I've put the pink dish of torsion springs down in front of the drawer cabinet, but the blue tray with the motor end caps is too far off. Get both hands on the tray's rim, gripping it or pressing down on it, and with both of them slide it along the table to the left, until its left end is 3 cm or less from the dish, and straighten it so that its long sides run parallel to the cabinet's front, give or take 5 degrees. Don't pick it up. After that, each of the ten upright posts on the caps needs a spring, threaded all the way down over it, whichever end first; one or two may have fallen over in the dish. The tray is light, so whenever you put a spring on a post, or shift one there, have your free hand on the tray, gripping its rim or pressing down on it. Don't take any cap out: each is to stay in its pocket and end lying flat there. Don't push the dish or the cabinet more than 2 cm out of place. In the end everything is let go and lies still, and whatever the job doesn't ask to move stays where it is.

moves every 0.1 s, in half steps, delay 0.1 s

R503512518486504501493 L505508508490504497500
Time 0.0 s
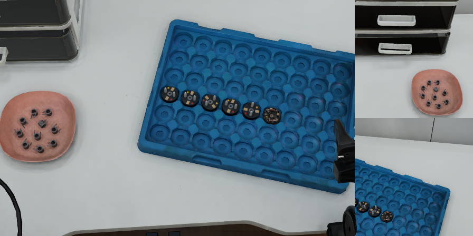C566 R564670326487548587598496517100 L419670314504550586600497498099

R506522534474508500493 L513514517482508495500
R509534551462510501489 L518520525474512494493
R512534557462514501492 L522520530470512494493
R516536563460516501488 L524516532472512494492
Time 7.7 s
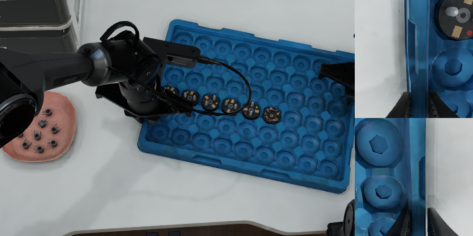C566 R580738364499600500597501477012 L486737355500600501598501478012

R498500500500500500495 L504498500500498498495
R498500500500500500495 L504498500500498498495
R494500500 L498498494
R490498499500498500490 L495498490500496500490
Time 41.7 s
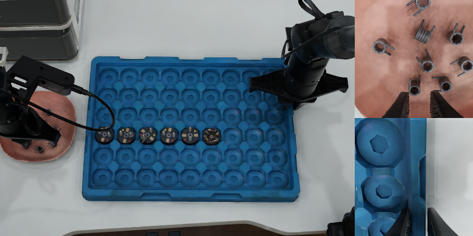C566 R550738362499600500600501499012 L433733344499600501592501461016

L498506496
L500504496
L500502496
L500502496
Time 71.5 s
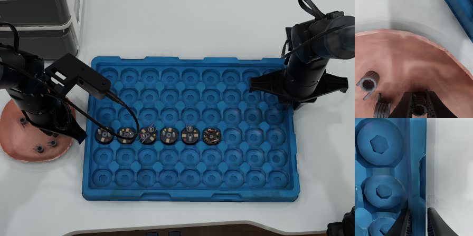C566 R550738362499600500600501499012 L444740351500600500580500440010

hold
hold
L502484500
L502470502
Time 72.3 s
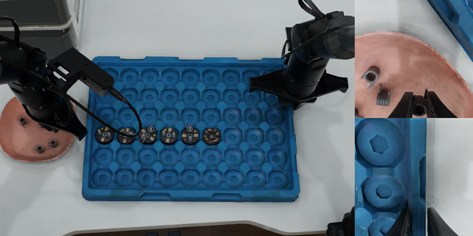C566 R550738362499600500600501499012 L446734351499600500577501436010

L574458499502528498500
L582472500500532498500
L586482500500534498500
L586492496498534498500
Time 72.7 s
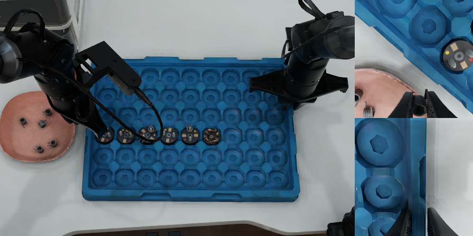C566 R550738362499600500600501499012 L458727352499600502566502425010

L585496494498534498500
L585498494498534498500
L584496496498534500500
L586496496498534500500
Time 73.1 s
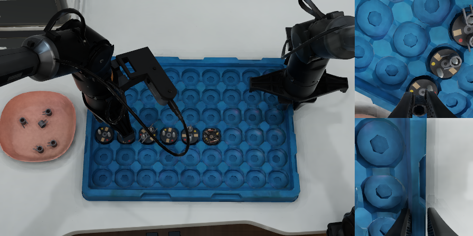C566 R550738362499600500600501499012 L472727351500600502550502413010

L586496496498534500500
L580496495498534498500
L557496494498524498500
L549496493498520500500
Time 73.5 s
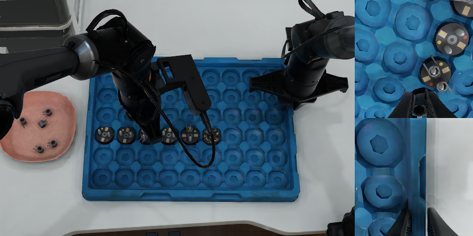C566 R550738362499600500600501499012 L486727352500600502533502405010

L544496495498518500500
L544496495498518500500
L538496497498516498500
L524496496498512498500
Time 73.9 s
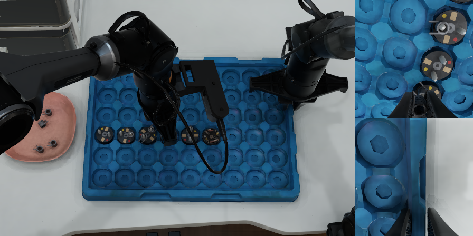C566 R550738362499600500600501499012 L492727351500600502524502403010

L519498491498508498500
L515500487
L517502485
L517504485498504500500
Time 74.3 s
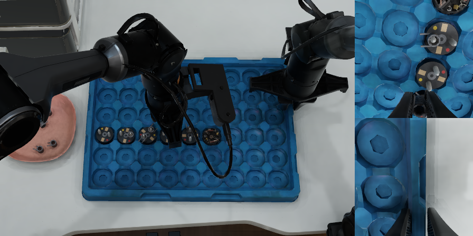C566 R550738362499600500600501499012 L495728351500600502518502402010

L519504487
L519502487
L513500491
L508498495
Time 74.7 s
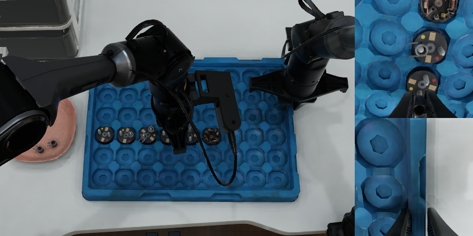C566 R550738362499600500600501499012 L498729349499600501516502401010

L504496498
L504496500
L504496498
L504496500
L504496498
L502498498
hold
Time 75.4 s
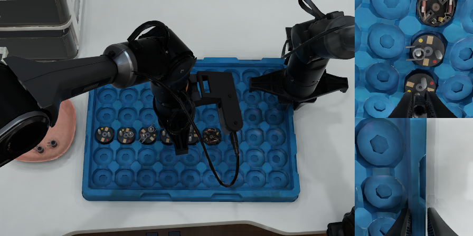C566 R550738362499600500600501499012 L498729348500600501516501401010

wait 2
L500506496
L502510494
L503516492
L501516492
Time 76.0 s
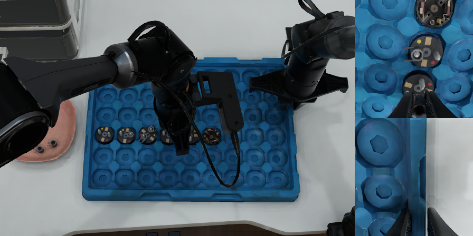C566 R550738362499600500600501499012 L499729348500600501517501401010

L498520494
L500522498
L502522498
L500516498
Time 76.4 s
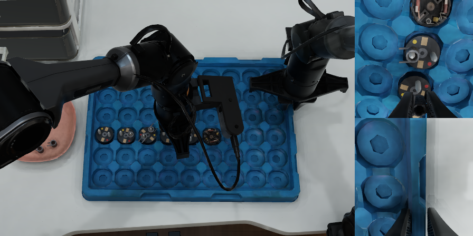C566 R550738362499600500600501499012 L498730347499600500517500401010

L500512498
L500508498
L500508498
L500508498
L502508500
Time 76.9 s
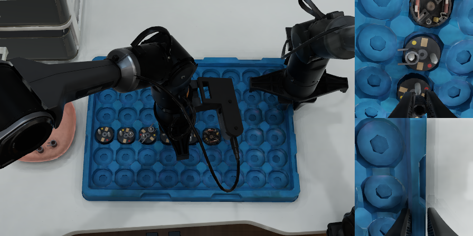C566 R550738362499600500600501499012 L498732347499600500517500401010

L502506500
hold
hold
L500504500
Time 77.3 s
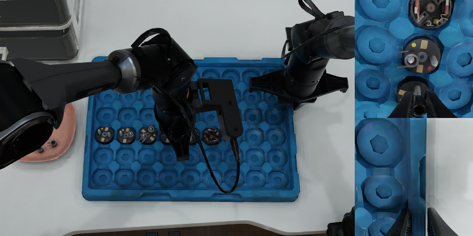C566 R550738362499600500600501499012 L499732347500600501517501401010

L500506500
L500506500
L498508500
L498508500
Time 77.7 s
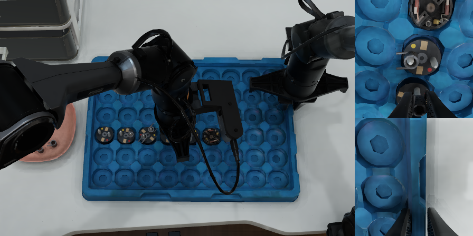C566 R550738362499600500600501499012 L499733347500600501517501401010

L500508500
L500504500
hold
hold
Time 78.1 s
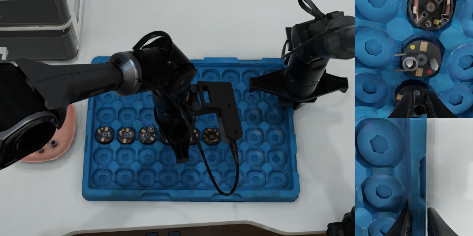C566 R550738362499600500600501499012 L498734347500600501517501401010

hold
L500504502
L500508502
L500512502
L500512500
L498508500500502500509
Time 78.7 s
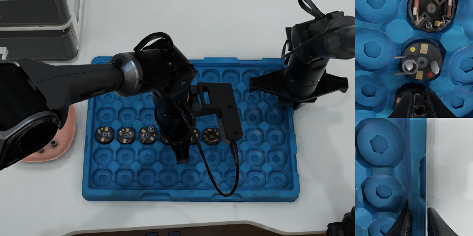C566 R550738362499600500600501499012 L499736347500600501517501401010

L498504500500500500509
L500502502500500500507
hold
hold
